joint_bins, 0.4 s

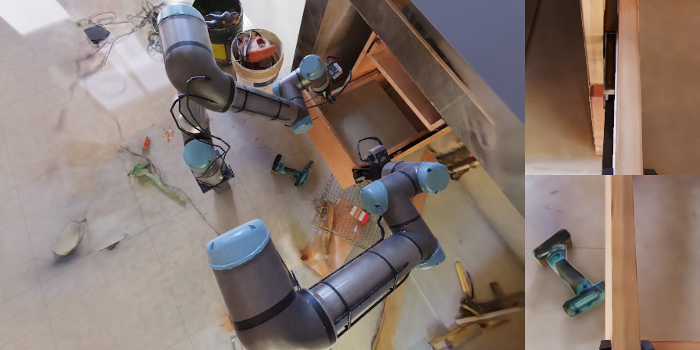R joints 84 -92 110 -109 -68 86, 485 -92 524, 5 37 -93, 100 -5 4, 18. L joints 74 -77 119 -161 -84 -194, 629 262 443, 51 -4 -86, -2 -100 3, 19. Camera 44 -105 1309, 15 22 -96, 85 -52 1

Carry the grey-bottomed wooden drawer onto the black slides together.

128 133 122 128 128 128 1 129 133 121 130 127 129 0
